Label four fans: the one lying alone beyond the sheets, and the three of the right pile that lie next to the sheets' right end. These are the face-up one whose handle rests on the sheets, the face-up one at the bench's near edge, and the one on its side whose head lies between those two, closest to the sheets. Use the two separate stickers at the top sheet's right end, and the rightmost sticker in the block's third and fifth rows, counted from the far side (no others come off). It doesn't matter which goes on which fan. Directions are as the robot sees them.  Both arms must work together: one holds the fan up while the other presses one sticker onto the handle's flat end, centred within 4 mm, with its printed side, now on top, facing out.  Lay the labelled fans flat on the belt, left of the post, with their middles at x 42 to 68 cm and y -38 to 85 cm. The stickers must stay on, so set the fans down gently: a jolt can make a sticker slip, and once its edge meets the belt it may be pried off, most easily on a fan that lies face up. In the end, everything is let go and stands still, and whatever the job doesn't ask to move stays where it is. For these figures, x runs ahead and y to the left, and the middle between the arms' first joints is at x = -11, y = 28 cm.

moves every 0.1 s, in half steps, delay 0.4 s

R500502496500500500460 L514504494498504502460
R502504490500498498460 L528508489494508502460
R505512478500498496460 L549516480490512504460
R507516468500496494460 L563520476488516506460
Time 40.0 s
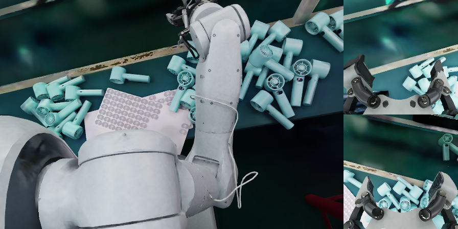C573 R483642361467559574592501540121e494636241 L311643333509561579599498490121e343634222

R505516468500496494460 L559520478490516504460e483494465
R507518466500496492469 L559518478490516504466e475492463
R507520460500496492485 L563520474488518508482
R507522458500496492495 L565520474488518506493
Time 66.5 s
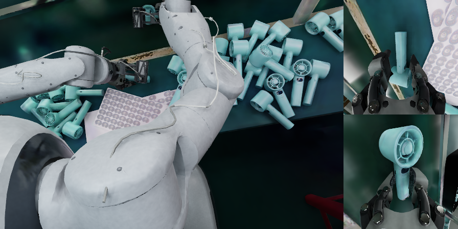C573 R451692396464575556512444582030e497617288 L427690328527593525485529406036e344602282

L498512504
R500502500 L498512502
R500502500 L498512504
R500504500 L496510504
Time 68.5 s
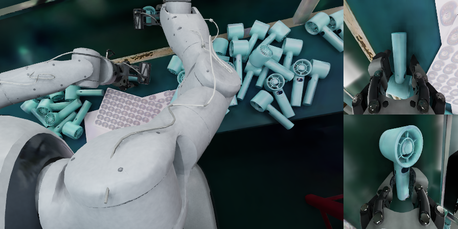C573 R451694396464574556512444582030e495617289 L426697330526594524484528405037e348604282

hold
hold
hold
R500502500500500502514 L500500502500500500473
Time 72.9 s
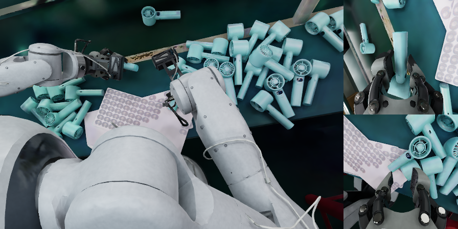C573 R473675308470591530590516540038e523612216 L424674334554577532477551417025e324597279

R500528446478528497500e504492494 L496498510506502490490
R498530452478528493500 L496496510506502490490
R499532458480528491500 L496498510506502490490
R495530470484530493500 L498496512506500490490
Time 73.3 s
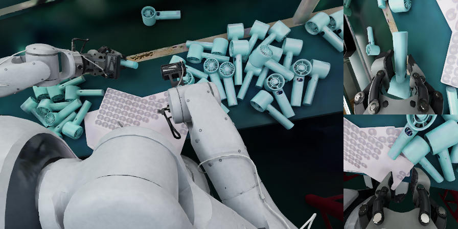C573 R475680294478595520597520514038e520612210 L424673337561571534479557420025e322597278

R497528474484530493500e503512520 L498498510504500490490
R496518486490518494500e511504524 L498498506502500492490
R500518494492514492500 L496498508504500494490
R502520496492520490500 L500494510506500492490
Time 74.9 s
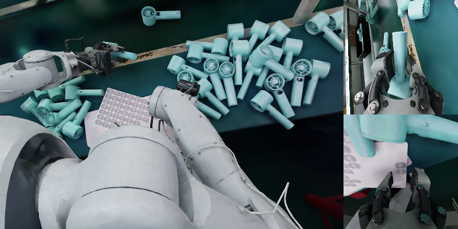C573 R475693282497600500594503465038e517619217 L425670343575552541493568427025e320602274

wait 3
R500506500
R500512500
R498512498
R494510500500498498500
R494512500
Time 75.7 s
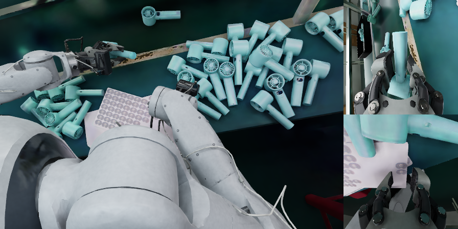C573 R475694282497600500594503465038e515619216 L425670343576550542494569428025e320602273

R496510500e482512495
R498510500e478512491
R496512498
R498510498
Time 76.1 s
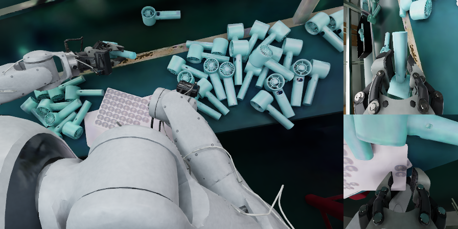C573 R475696282498600500594502465038e514620216 L425670343576550542494569428025e320602273

R498506498
R498504500
R496506500
R496506500e482508493
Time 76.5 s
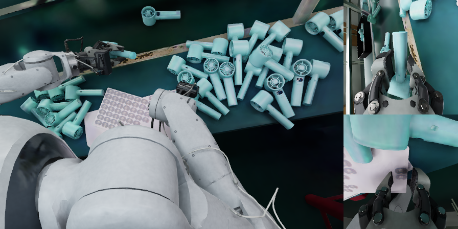C573 R475698282498600500594502465038e511622215 L425670343576550542494569428025e320602273

R496504500e482508493
R496504500
R498504498
R500500500
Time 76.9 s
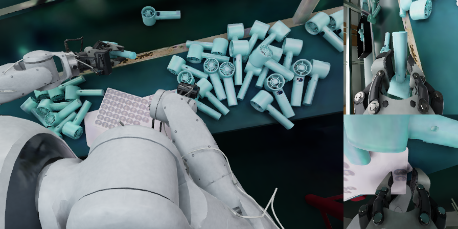C573 R475699282498600500594501466038e510622215 L425670343576550542494569428025e320602273

hold
hold
hold
R500502500500500500486
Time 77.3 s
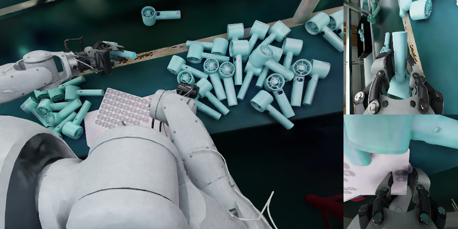C573 R475700283498600500594502465038e509623214 L425670343576550542494569428025e320602273

R500504500500500500486
R500504500500500500490
R500504498
hold
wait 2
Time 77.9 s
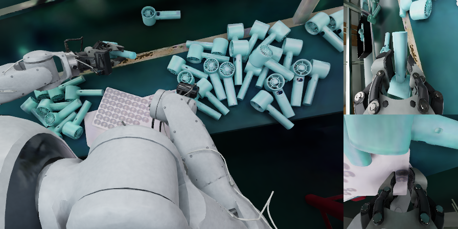C573 R474700283498600500594502466026e508623214 L425670343576550542494569428025e320602273

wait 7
R500496500
R498488500
R498468504504500504500
R496454510508500508500
R495442520514502514500
R489434532519502519500
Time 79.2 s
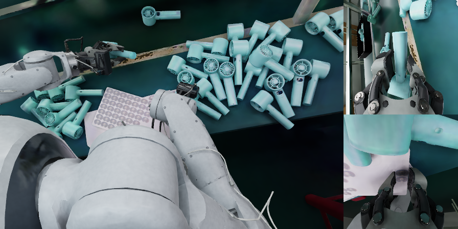C573 R474699282498600500594502465026e509622213 L425670343576550542494569428025e320602273

R484432547521502521500
R480436555521502521500
R476440563523500523500
R474440569523500523500
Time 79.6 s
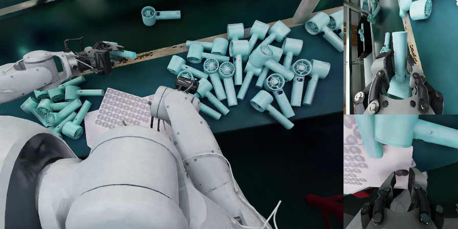C573 R473688287488599509593514466026e509621211 L425670343576550542494569428025e320602273

R472446571523500521500e503512522
R470450571523498521500e507510526
R474456565523496521500
R474460563521496521500
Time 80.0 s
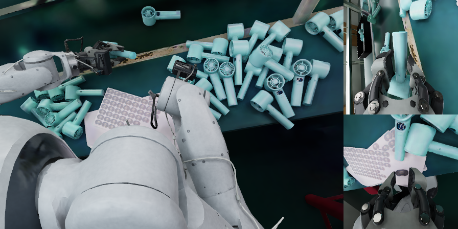C573 R468678297474594521590531469026e507621209 L425670343576550542494569428025e320602273

R472466557519494523500e491514520
R472468557521494523500e495514522
R476476551521492521500
R474478547519492521500
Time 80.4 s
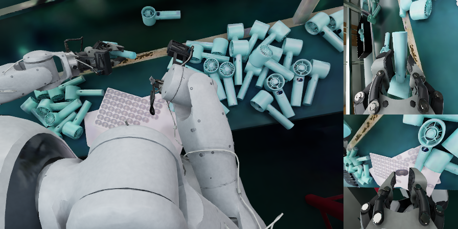C573 R462669310459585534584549477026e506624213 L425670343576550542494569428025e320602273

R473482543517492523500
R471484541517490523500
R473492535515490524500
R475494529515490524500
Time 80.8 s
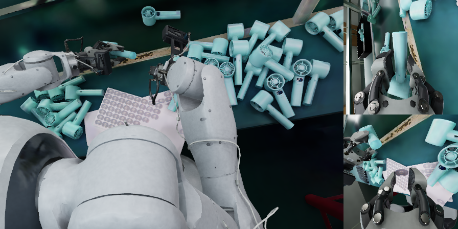C573 R456663320444572542575565490026e503627217 L425670343576550542494569428025e320602273

R485498517508494514500
R486500512506492514500
R480498513509490518500
R484504511507492516500
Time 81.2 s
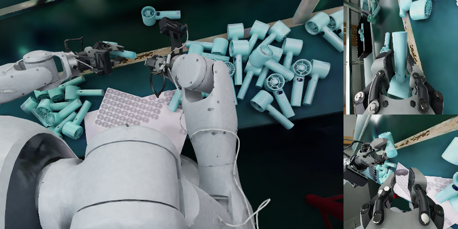C573 R450661328430556544564577504026e500630221 L425670343576550542494569428025e320602273

R484504509506492512500
R486502506506492512500
R486502506504492512500
R488504506502494510500
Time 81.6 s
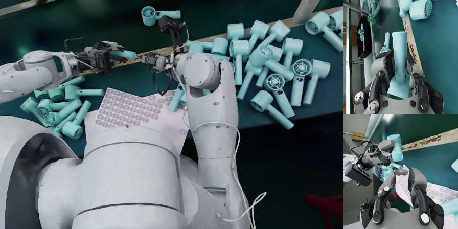C573 R447661331422545543555583513026e498632224 L425670343576550542494569428025e320602273

R488502506502496506500
R490500502
R492500502
R494500500
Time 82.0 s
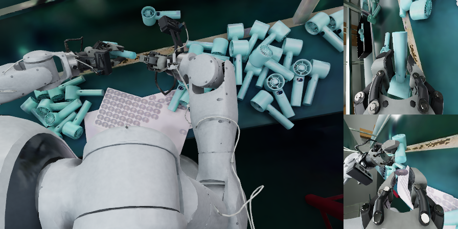C573 R444662332416537540546586519026e498633227 L425670343576550542494569428025e320602273

hold
hold
hold
R494500504502500500500
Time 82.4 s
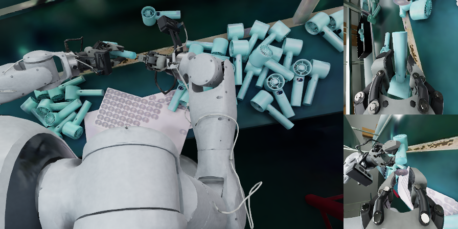C573 R443662332415536539545587520026e497633228 L425670343576550542494569428025e320602273

R490500506504498500500
R490500508
R490502508504498500500
R488502508504498498500
R488502508504498498500
R488500508
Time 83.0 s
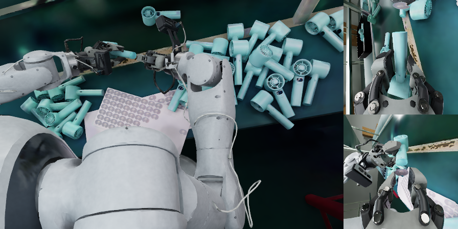C573 R442662333415535539545587521026e497634229 L425670343576550542494569428025e320602273

R490502508504498500500
R490500508
R490502508
R488504506
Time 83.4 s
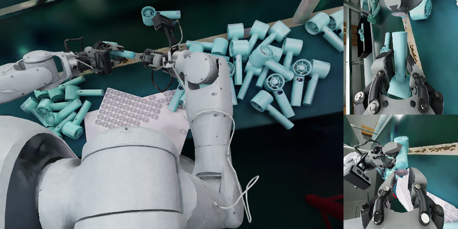C573 R440662335415535539546585524026e496634231 L425670343576550542494569428025e320602273

R488504504
R490502504
R492502504
R494504504
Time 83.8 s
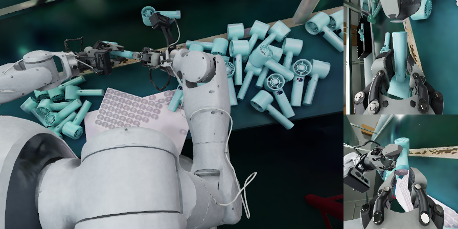C573 R438663336414534539546585526026e495635232 L425670343576550542494569428025e320602273

R494504504
R492502504
R492502504
R492502504
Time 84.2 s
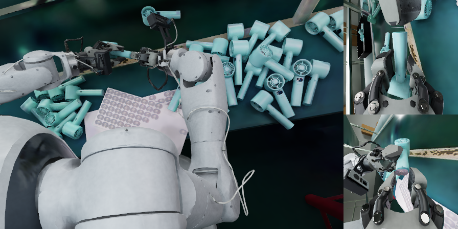C573 R436663337414534539546585526026e494635233 L425670343576550542494569428025e320602273

R492504504
R492504504
R500500500
R500500500 L504498498
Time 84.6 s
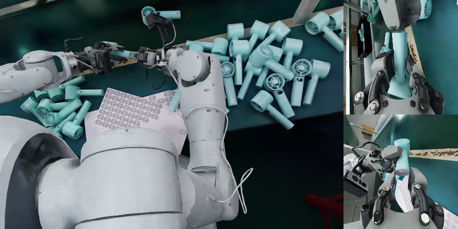C573 R435664337414534539546585526026e494635234 L424670343575551542494569428025e320602273

L504498498
L504498498
R500500500500500500509 L502498500
R500500500500500500509 L500498502
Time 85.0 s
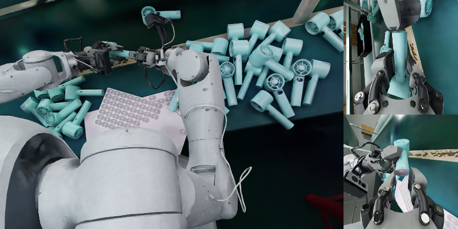C573 R435664338414534539546585526026e493635234 L424670344575551542494569428025e320602273

R500500500500500500506 L498500502
L496500504
R506498498 L492502506
R512496496 L492502506
R524494487502500496500 L478504511500494504490
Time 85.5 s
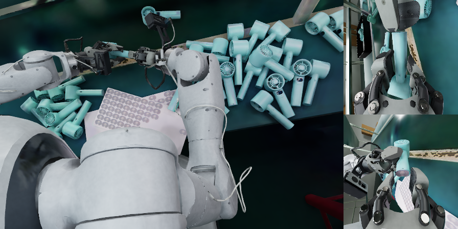C573 R435664338414534539546585526033e493635234 L424670343576550541494569427025e320602273

R533492481504500492500 L466508515498490506490
R541494475505498484500 L443510522494486508490
R543496471509498478500 L429512524492484510490
R531500477507500482500 L439508524496488508490
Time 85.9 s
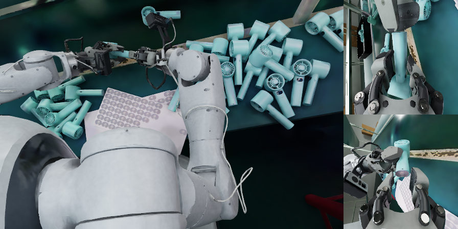C573 R436663337415535539546585527034e495635232 L424670343576551542494568427025e319602273

R529502475507498482500 L441506522496488508490
R533504471507498476500 L433508524492484510490
R533504473507498478500 L431508526494484510490
R531506471507498478500 L433506524494486508490
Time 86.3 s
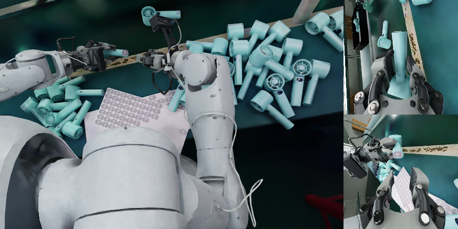C573 R443662333418542540555578530034e499633228 L415672346570556545497566425025e316601272

R535508467509496476500 L427508523492484510490
R529506469507496480500 L431506524494484510490e481500483
R529508469505496478500 L433504524494484508490e483502483
R533508467507496476500 L427508523492482508490
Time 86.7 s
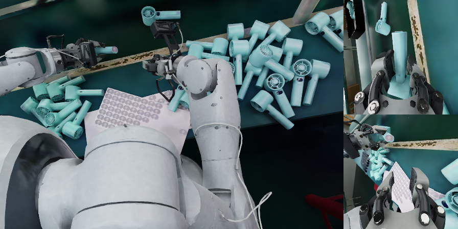C573 R450663328426553542567566535034e502629221 L403673349562562548500561421025e312599270

R529506469507496478500 L429512520494484508490
R531508467505496478500 L429510522494484508490
R533508463505494476500 L423510527492482510490
R527508469505494480500 L431506524492484508490
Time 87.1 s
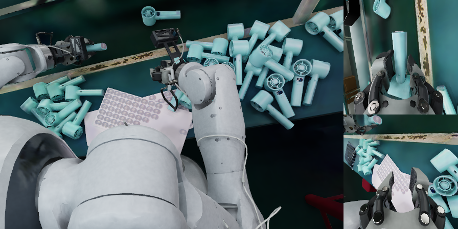C573 R455665323433561543574554540034e505626216 L392674353554567551504558419025e310598268

R529510467505494478500 L431506524492484508490
R537512463507494472500 L425510525490482510490
R527508469503494480500 L437508522494484508490
R527510467503492480500 L439508520494484508490
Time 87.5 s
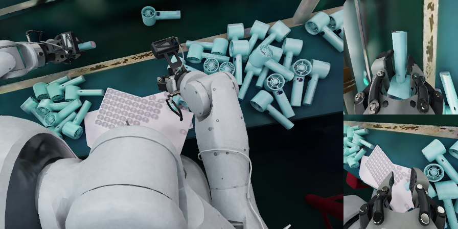C573 R462666316442569544580540544034e507621209 L379676356545572552510554417025e307596267

R539514463505490470500 L429512520490480510490
R542518453505490468500 L419514525488476512490
R540518453507488468500e494460456 L427512525488476512490e510508504
R538522455505488468500e493462460 L439514520488478510490e514512506
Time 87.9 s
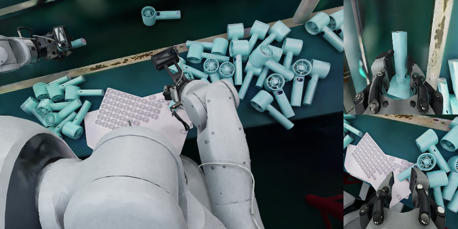C573 R468668311452576544584525549034e509615203 L368678360536577552516550415025e307595267

R537522459503488470500 L443520518488478508490
R531522463505486472500 L448526512488478510490
R529522465505484470500 L452526512488476510490
R523524471503484470500 L464526509486478508490
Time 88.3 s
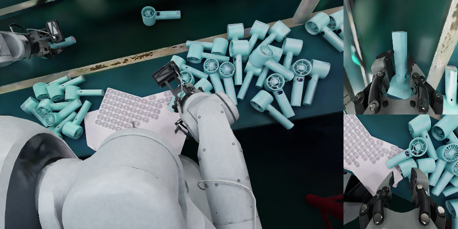C573 R478672302470584546582499557034e509608195 L354680364521584550526544414025e308596268

R519522479503484474500 L470526509488480508490
R510514488501490484500 L480516507492486506490
R508516492501490484500 L486514502494490506490
R510516496503486480500 L486516502494490506490
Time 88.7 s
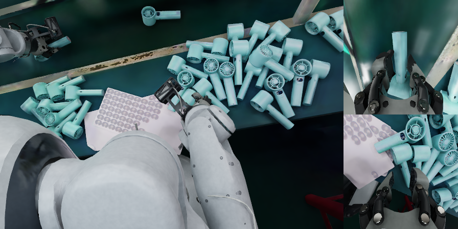C573 R484676297484587547573479565034e510602191 L346686365509589544537538415025e313598271

R506516496503488484500 L488516502496492504490
R502514496504490486500 L490514500
R502514498502490486500 L488516498
R500514498502490486500 L490518498
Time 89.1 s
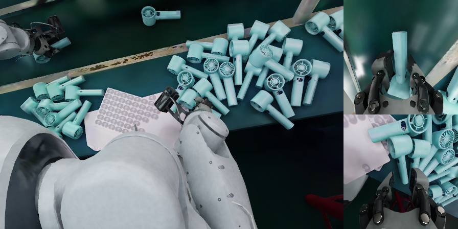C573 R486678296491587548565469569034e512600191 L344689366503591540541536416025e317599273

R502512504502492490500 L490518496
R500512502502494494500 L492516496
R500506504 L492512496
R498504502 L492508496
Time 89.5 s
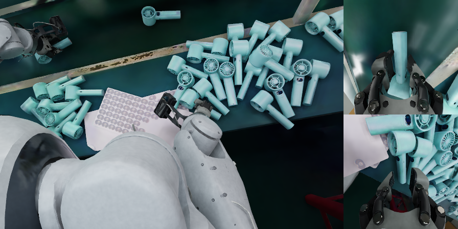C573 R487681295497587549556461573034e514599193 L344691367501592540543536417025e319600274

L490506496
L490506496
L490506496
L492504498
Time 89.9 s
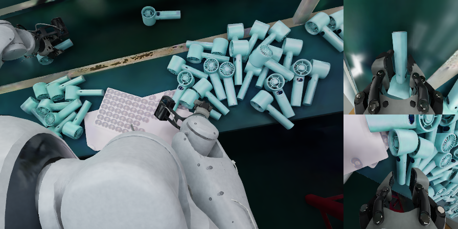C573 R487683295499587550552458574034e515600194 L344693367501592540543536417025e320600275

L496502498
hold
hold
hold
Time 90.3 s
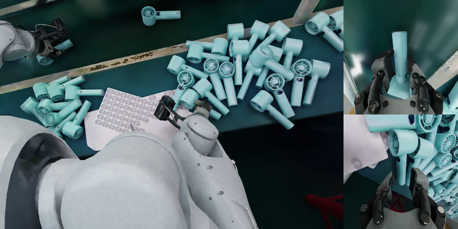C573 R487683296499587550552458574034e515600194 L343693366500592540543536417025e321600275

hold
R500506502
R502510504 L500502500
R500510504500502500500
R500510504
R500512504 L500502502
R502512504 L500504502
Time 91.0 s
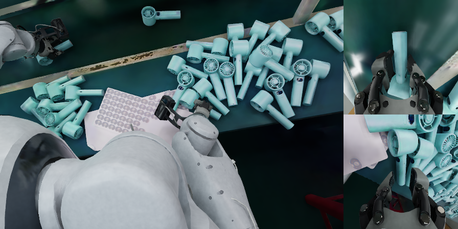C573 R487684296499587550552458574034e515601194 L343694366500592539543536417025e321600275

R500510506500502502500 L500504500498498502490
R500512506
R500510504 L502502500
R500512502
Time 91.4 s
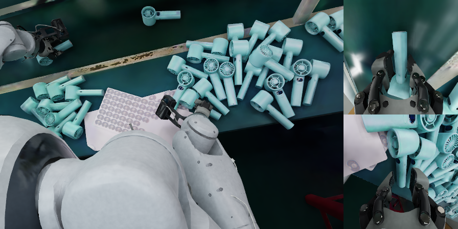C573 R488686297500587550552457574034e515602195 L343694366500592539543536417025e321601275

R500512504500502502500 L500502500
R500510504
R500510504 L502504500
R500512504 L500504500
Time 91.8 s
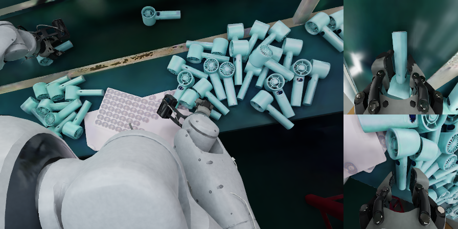C573 R488688298500587550553458574034e515604196 L343695366499592539543535417025e322601275

R500512504 L500504498
R500510506 L500504498
R500512506 L500504500
R500510506 L500504500
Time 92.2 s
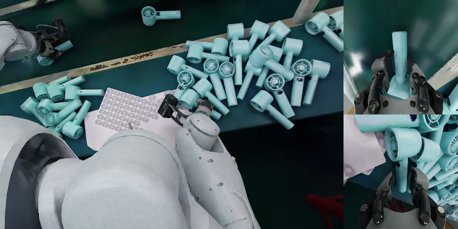C573 R488690299499587550554458573034e514605197 L343695366499592539544535417025e322601275

R500510506 L500504500
R500510506 L500504500
R500510506 L500504500
R500510506 L500504498
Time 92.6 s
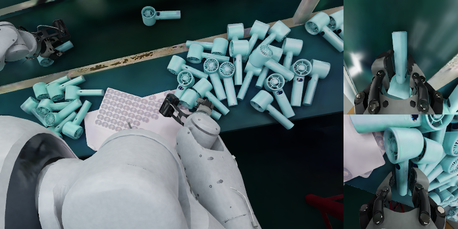C573 R488692299499587550554458573034e514607198 L343695366499592539544535417025e322601275

R500508506 L502506498
R500504502 L502506500
L500504500
L500504500
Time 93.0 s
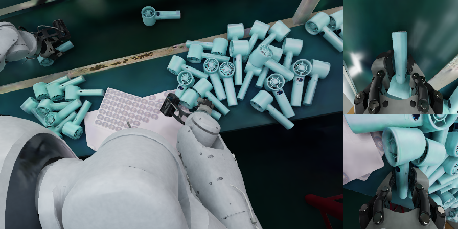C573 R489694301499587550554458573034e514608199 L342696366499592539544535417025e322601275

L500504500
L500504500
L500506500
L500506500
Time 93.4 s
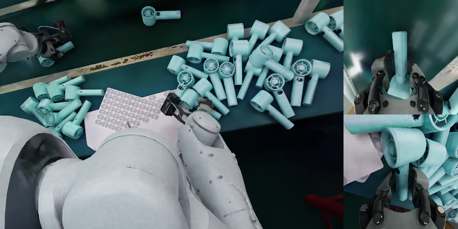C573 R489695301499586550554458573034e514609200 L343697366499592539543535417025e323601275

L500500500
L500500500
hold
hold
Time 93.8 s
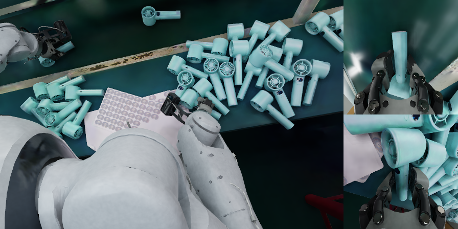C573 R489695301499586550554458573034e514609200 L342697366499592539544535417025e323601276

R500500500500500500476 L500500500500500500514
R500500500500500500476 L500500500500500500509
R500500500500500500484 L500500500500500500507
R500500500500500500484
R500500500500500500484 L500498500
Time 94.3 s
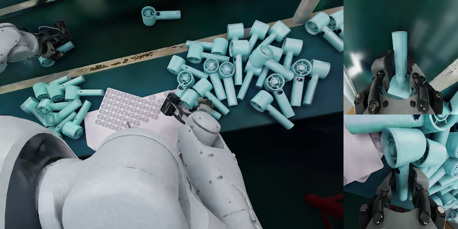C573 R489695301499586550554458573030e514609200 L342697366499592539544535417026e323602276

L502496498
R500490500 L506482494
R500480500 L508468492
R500456500 L518454485500502500500
